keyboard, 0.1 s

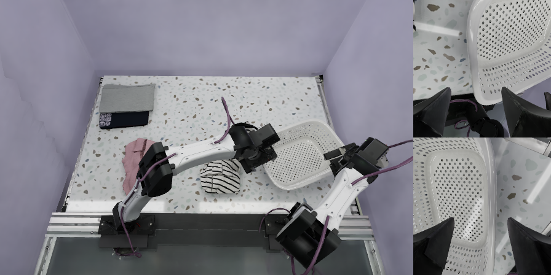R 450 817 334, 35 84 42, 36 30 -88, 72. L 201 824 358, 36 89 29, 83 -45 34, 69. Camera 970, 0 87 49, 100 0 0

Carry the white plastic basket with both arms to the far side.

R> f8 w1 L> d4 f8 w1
